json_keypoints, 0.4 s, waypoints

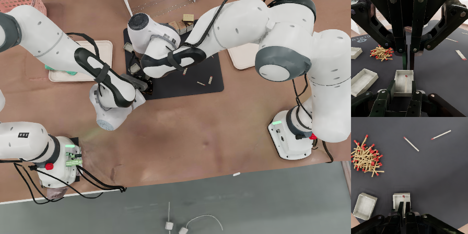R 328 76 54, 0 0 -100, -52 -85 0, 8. L 307 99 17, 74 -45 -50, -52 -85 0, 32. Camera -163 3 1040, 25 -2 -97, -11 -99 -1
{"right": {"points": [327.2, 76.0, 174.5, 335.0, 87.9, 54.5, 320.3, 63.9, 54.4]}, "left": {"points": [218.4, 153.6, 77.0, 293.4, 77.0, 17.0, 320.7, 121.5, 17.1]}}

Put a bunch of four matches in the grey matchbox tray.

{"right": {"points": [282.6, -79.6, 183.4, 292.5, -59.5, 63.5, 273.3, -98.3, 63.2]}, "left": {"points": [218.5, 153.5, 77.2, 293.6, 77.3, 17.0, 320.5, 121.2, 17.1]}}
